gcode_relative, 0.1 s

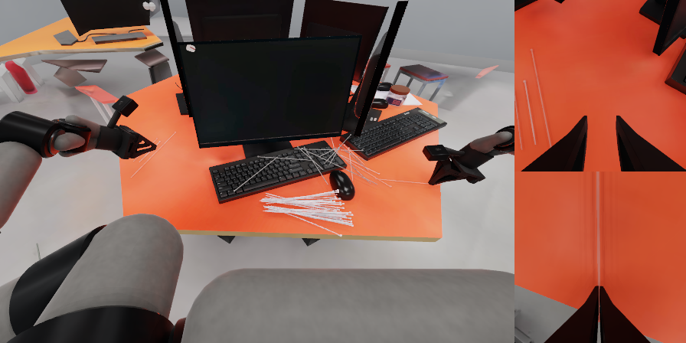R 456 -467 18, 4 25 -97, 99 -12 1, 1. L 511 378 115, 61 -43 -67, -58 -82 0, 27. Base. Camera 64 61 466, 70 1 -72, 1 -100 -1

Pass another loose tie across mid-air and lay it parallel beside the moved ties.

T1 G91 G1 X-0.7 Y4.8 Z14.1 A-0.1 B0.2 C-0.4 S0.0
T2 G91 G1 X-18.0 Y-12.4 Z4.3 A0.2 B0.1 C-4.4 S27.0
